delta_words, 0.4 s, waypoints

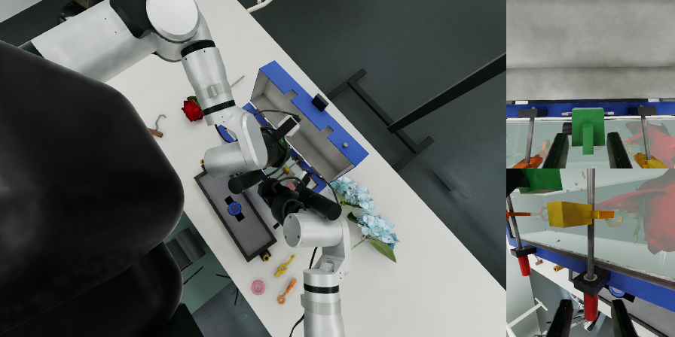R 40 687 83, -37 82 43, 54 57 -62, 36. L 71 663 216, 44 82 38, 65 0 -76, 36. Camera 894, 0 98 22, 100 0 0

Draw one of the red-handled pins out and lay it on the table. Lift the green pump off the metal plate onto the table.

R left 4 down 6 away 4 tipaway 0 close 29 L right 2 down 10 away 2 tipaway 0 close 36
